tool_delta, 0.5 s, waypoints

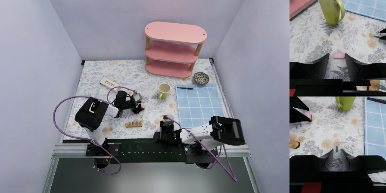R 119 924 336, -11 45 89, 99 -2 14, 27. L -33 924 479, 86 38 35, 38 0 -93, 58. Camera 949, -1 86 51, 100 1 0

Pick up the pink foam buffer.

R493499504499500501499 L493505500497502500501
